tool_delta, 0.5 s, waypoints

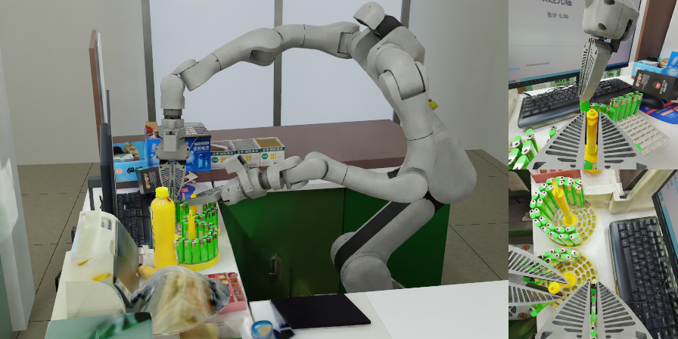R -252 718 1726, -2 98 -22, -100 -3 -5, 9. L -187 731 1727, -89 37 26, 28 0 96, 19. Camera 839, 0 34 94, 100 0 0

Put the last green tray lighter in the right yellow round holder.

R501499507500500500491 L500500501501500500495
